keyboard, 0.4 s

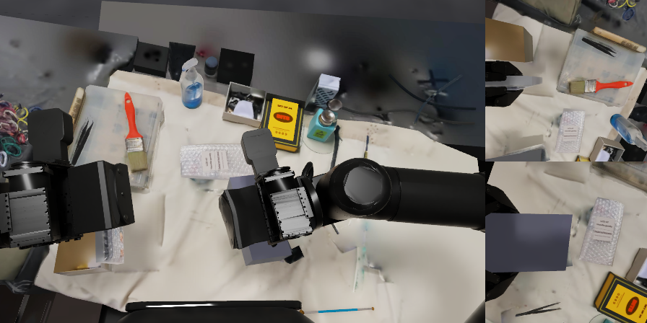R 118 682 135, -1 99 10, 96 -2 27, 69. L -158 638 140, 12 96 24, 97 -17 16, 13. Camera 846, 12 93 34, 99 -13 0

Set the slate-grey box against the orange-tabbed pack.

R> a79 f32 s17 i2 e8 j1 x41 L> x13
